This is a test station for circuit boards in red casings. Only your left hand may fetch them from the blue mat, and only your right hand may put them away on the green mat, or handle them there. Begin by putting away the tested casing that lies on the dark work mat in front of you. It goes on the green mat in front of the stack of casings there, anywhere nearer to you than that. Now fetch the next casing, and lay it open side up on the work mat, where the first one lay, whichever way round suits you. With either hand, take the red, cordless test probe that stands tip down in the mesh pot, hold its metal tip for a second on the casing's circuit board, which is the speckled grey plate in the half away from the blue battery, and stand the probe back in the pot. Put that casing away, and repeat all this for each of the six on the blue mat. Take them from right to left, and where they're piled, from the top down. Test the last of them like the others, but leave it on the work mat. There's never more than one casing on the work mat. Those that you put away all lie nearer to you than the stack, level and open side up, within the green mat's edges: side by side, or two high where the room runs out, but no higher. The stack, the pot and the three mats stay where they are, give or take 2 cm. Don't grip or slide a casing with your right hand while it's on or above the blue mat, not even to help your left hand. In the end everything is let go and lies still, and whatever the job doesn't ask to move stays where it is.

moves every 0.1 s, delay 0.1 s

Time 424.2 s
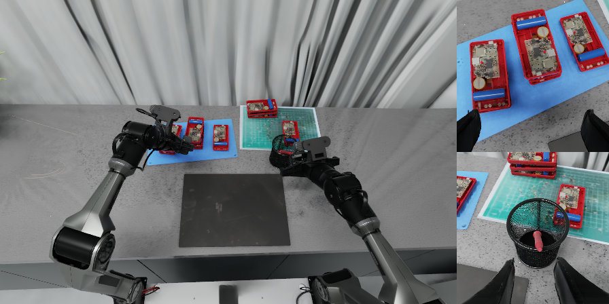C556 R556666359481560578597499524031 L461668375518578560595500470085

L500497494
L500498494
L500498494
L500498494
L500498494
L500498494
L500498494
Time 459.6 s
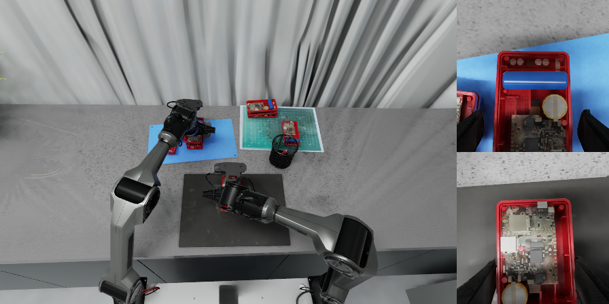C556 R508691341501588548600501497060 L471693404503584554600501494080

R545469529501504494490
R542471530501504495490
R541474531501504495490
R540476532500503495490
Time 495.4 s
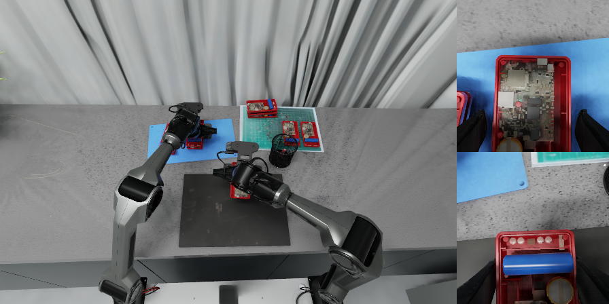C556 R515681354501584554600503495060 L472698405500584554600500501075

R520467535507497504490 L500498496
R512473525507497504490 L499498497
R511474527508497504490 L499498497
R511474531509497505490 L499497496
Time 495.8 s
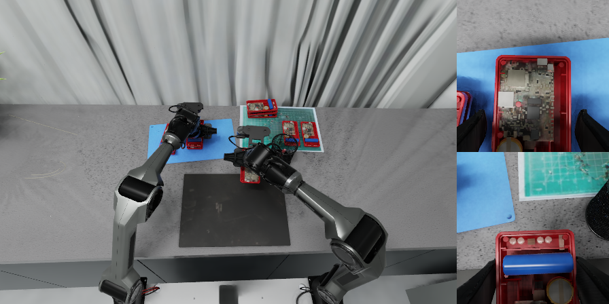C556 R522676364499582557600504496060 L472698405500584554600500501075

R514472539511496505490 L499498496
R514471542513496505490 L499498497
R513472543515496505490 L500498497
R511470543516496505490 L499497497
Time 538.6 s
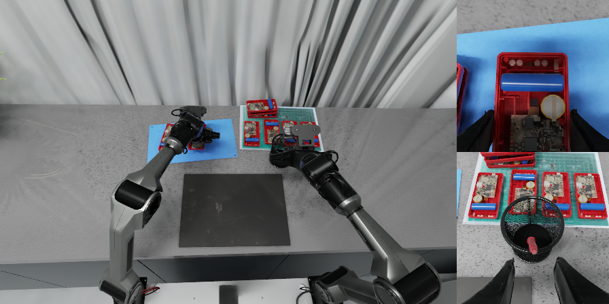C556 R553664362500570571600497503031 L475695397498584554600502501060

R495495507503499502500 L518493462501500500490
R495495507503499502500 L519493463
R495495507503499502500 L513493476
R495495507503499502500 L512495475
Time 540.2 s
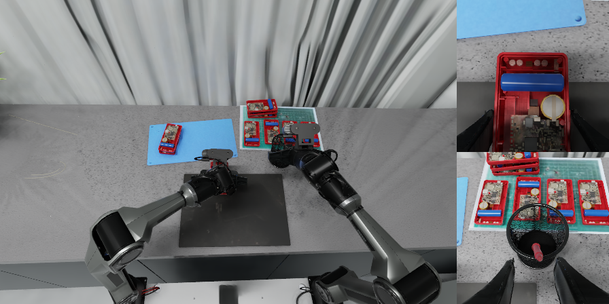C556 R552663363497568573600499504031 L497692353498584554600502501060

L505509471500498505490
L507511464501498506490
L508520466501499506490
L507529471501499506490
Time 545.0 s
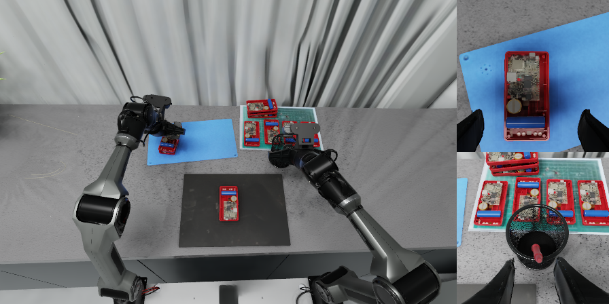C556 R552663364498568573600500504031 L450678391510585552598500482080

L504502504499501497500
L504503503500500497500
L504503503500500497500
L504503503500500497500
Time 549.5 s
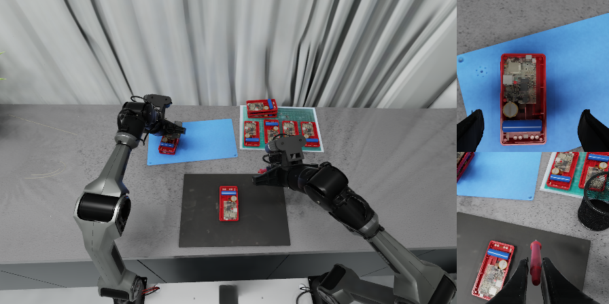C556 R532652339472574561595511530009 L451678392512585551598497482080

R474514469495493501493
R473517469494493499493
R474518472495494498493
R477519476495495497493
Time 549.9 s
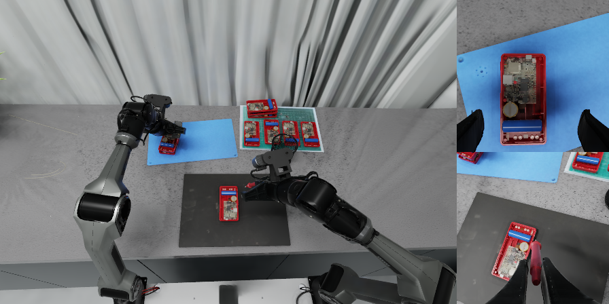C556 R524656329466577554592514537009 L451678392512585551598497482080

R481519482495497497493
R483517486496498496493
R486514489497500495493
R488512491498500495493
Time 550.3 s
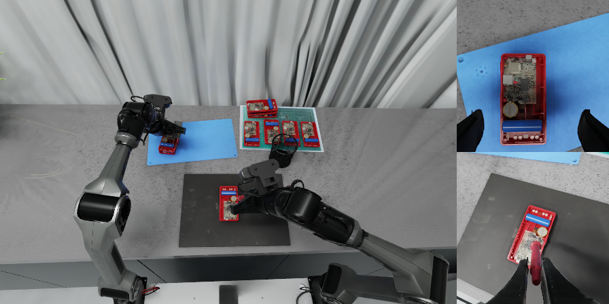C556 R517661323465580549590515540009 L451678392512585551598497482080

R491510493498500495493
R493506494498500496493
R497503497499501497493
R499503498500501497493
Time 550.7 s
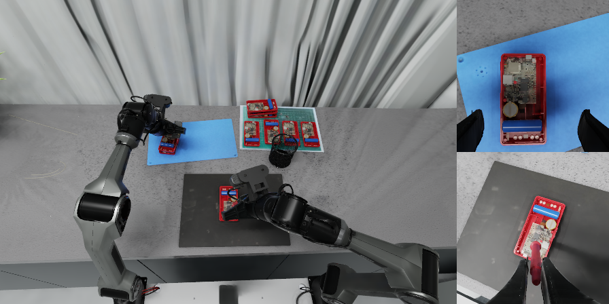C556 R513664321467582547591513540009 L451678392512585551598497482080

R500505499500501496493
R500507499500501496493
R501509500500501495493
R502507500500501496493
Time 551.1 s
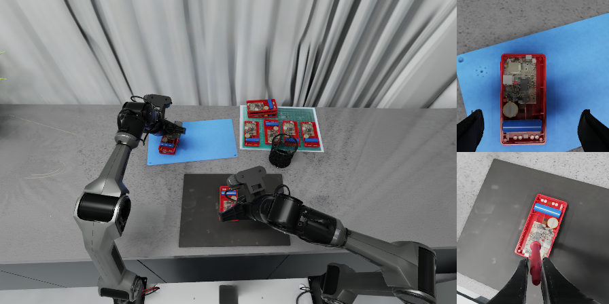C556 R512665320469583546591512540009 L451678392512585551598497482080

R503506500500501496493
R503504499500500496493
R503503499500500497493
R504503499501500497493
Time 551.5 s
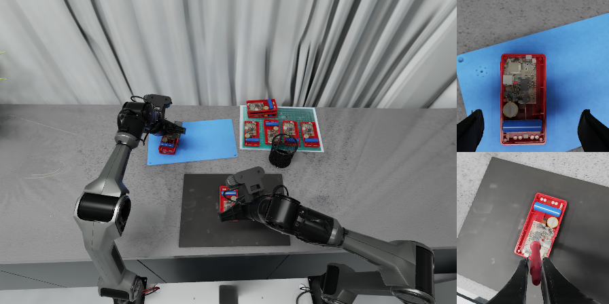C556 R512666320470583546591512539009 L451678392512585551598497482080

R504503499501500497493
R504502499501500497493
R503501500
R503501500
R504501500
R503501500
R503501500
R503501500
R503501500
R503501500
R503501499
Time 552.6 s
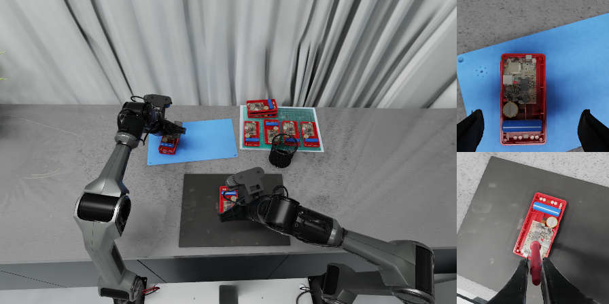C556 R512667320470583547591511539009 L451678392512585551598497482080

R503502499
R503502499
R502501500
R502501500
R502510500
R501519500500500500493
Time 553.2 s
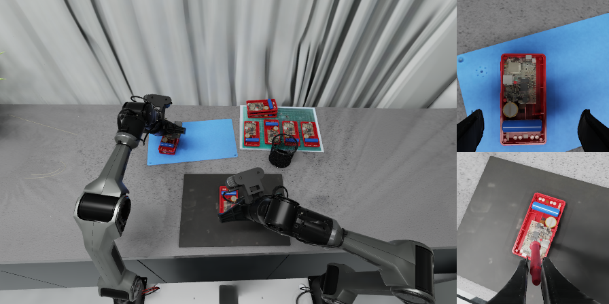C556 R512667320471583547591510539009 L451678392512585551598497482080

R500521500
R499516501
R499512500
R498511501
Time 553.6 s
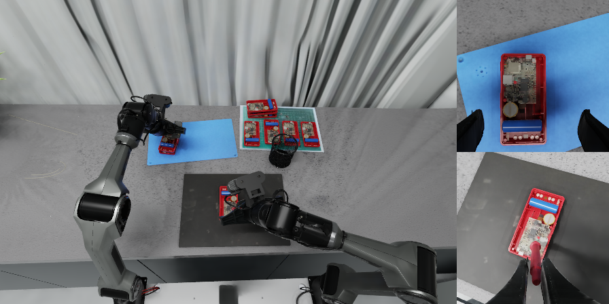C556 R513670320470583547591510539009 L451678392512585551598497482080

R497510501
R497510501
R497510501
R497509501
R497509501
R497509501
R497509501
R497509501
R497508501
R497508501
R500494500499499501493
R503479499499499503493
R516467511502499504493
R529457522504501505493
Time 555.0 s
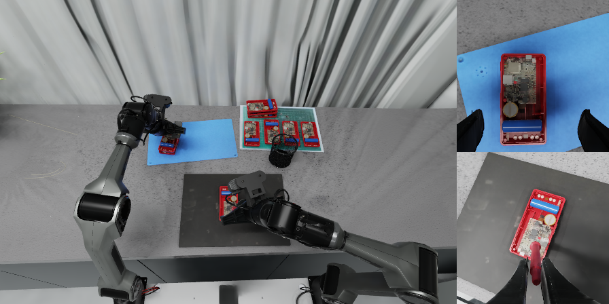C556 R513669321469583547591511540009 L451678392512585551598497482080

R536459527506502505493
R535463526507502504493
R532468524507502504493
R521476515505501503493
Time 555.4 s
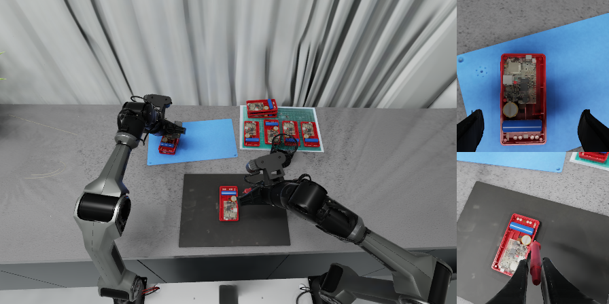C556 R524659330469579553592512537009 L451678392512585551598497482080

R519476516505501503493
R520474520506502503493
R525470525508503504493
R518475518507502504493
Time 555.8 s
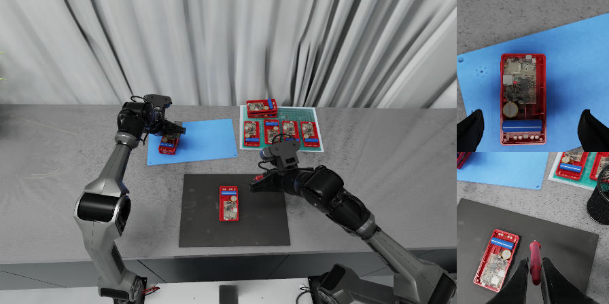C556 R532654338471577557593509535009 L451678392512585551598497482080

R516476520507502503493
R516474524508502503493
R520472531509503503493
R513477525507502503493
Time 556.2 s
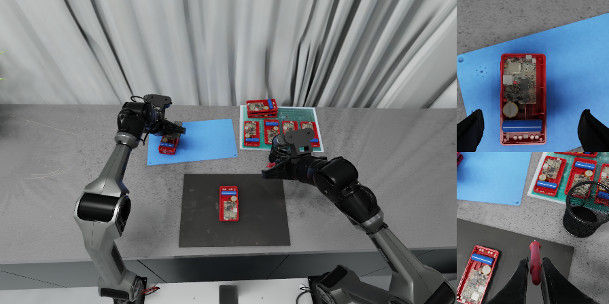C556 R540650345475574563595507530009 L451678392512585551598497482080

R513480527506502503493
R515480530506502503493
R519479534507503502493
R512481526507502503493
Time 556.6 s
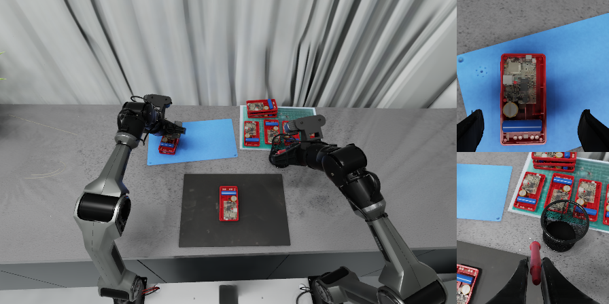C556 R548647354479572566596504526009 L451678392512585551598497482080

R509493525505501503493
R507504527502501502493
R507508528501501502493
R501517523499501502493
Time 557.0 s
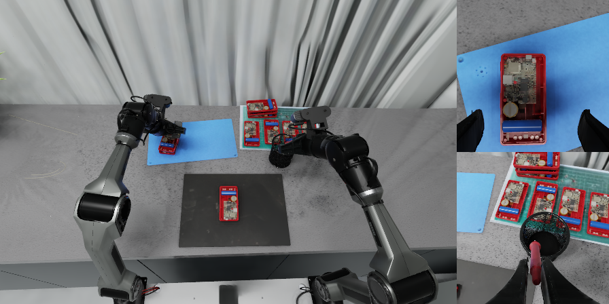C556 R553650363484573567597501523009 L451678392512585551598497482080

R495523518497500503493
R491529515495500503493
R492518510497500503493
R493518508500500504493
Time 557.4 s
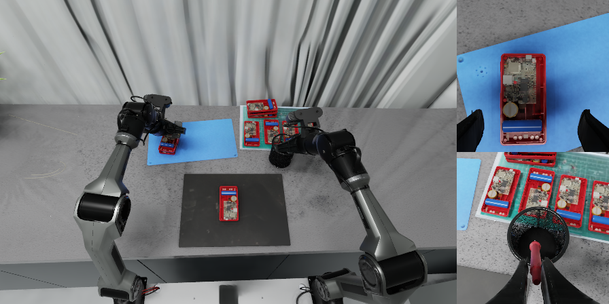C556 R554661368486578561598500522009 L451678392512585551598497482080

R493521508502500504493
R493516507503500504493
R493511506503500504493
R494505504504500505493
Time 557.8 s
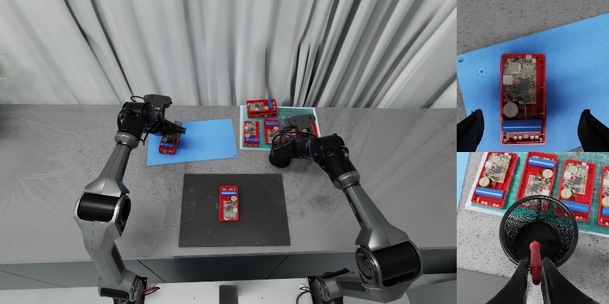C556 R553671370487580558598500522009 L451678392512585551598497482080

R494498503504500505525
R494494502504500504525
R494489501504500505517
R494489501503500505500
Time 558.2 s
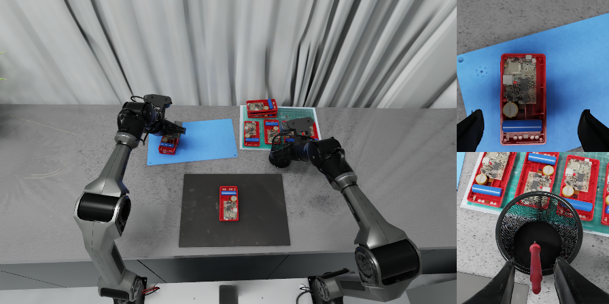C556 R553674371487580559598500522031 L451678392512585551598497482080

R494489500503500504500
R494488500503500505500
R494488500503500505500
R496474492504500504500
R497459484504500505500
R488460473502499504500
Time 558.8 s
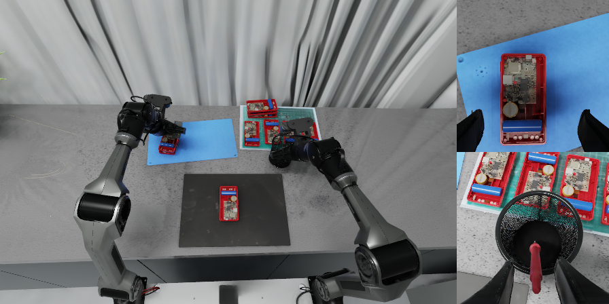C556 R554673369487580558598500522032 L451678392512585551598497482080

R479464465501499503500
R477475468
R474487470500499503540
R471494471499499503540
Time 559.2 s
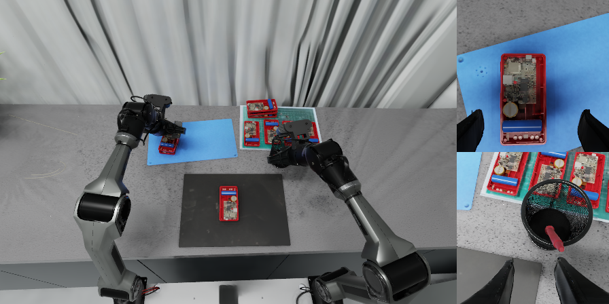C556 R548667361487581557597499523039 L451678392512585551598497482080

R468502469497499502538
R477501476498500502518
R477504477498500502507
R475506477497500501500
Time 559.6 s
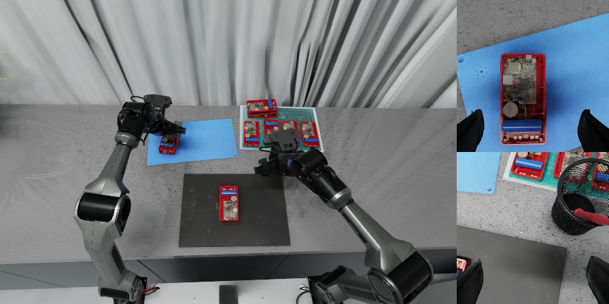C556 R539670354487583554597499525084 L451678392512585551598497482080

R470510474496499501500
R478507480497500501500
R478510480496500500500
R476512478496500500500
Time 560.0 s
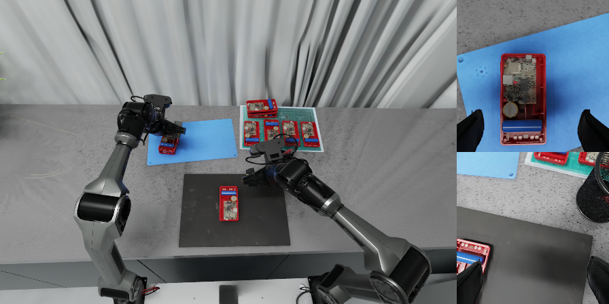C556 R530673347486584552596500526085 L451678392512585551598497482080

R471515474495499499500
R480510481497500500500
R480510482497500500500
R478511481497500500500
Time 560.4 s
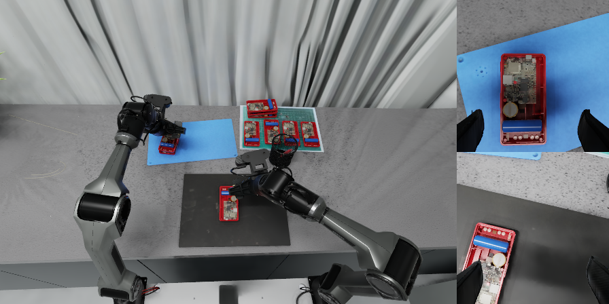C556 R521678341485586548596500528085 L451678392512585551598497482080

R474512479497499500500
R480509483
R483505487
R485503490499500501500
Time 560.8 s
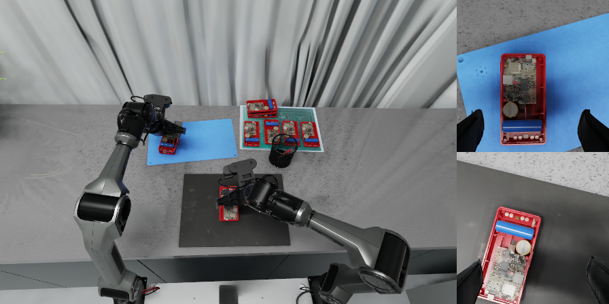C556 R513683335486588545596500529085 L451678392512585551598497482080

R486502491
R487499492
R489496493500500503500
R491494495501500503500
